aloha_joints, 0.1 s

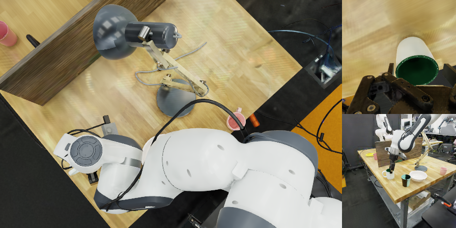R joints -17 44 35 -114 -30 158 -28, 598 245 75, 10 23 -97, -89 46 1, 88. Camera 418 37 1064, 10 -10 -99, -71 -71 0
[-0.295, 0.768, 0.616, -1.985, -0.523, 2.765, -0.496, 1.00]

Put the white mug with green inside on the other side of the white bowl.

[-0.257, 0.801, 0.582, -1.958, -0.537, 2.786, -0.482, 0.95]
